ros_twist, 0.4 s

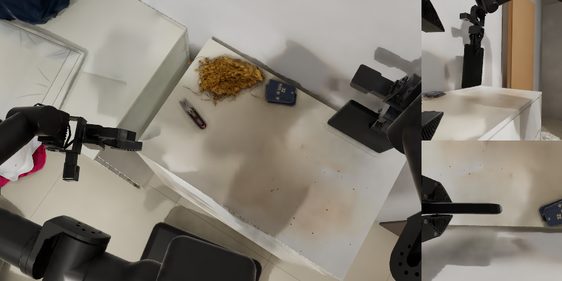R 566 -270 226, 9 -2 -100, 98 -17 9, 15. L 312 275 121, 28 -96 0, -1 0 -100, 103. Camera 150 10 1200, 21 9 -97, 38 -93 0

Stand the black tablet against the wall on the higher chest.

right_twist: {linear: {x: 0.002, y: -0.001, z: -0.019}, angular: {x: 0.00, y: 0.00, z: 0.00}}
right_gripper: {position: 0.000}
left_twist: {linear: {x: 0.000, y: 0.000, z: 0.000}, angular: {x: 0.00, y: 0.00, z: 0.00}}
left_gripper: {position: 0.103}
